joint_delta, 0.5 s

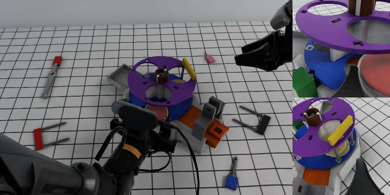R joints -6 108 -80 65 59 -89, 454 -162 189, 37 76 -53, 82 -53 -20, 43. L joints -48 110 -36 -29 -53 12, 365 34 93, 88 -39 -28, -41 -91 -1, 56. Camera 17 48 581, 64 1 -77, -1 -100 -2

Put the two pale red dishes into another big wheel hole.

R500500500500500500499 L532529444524536512459
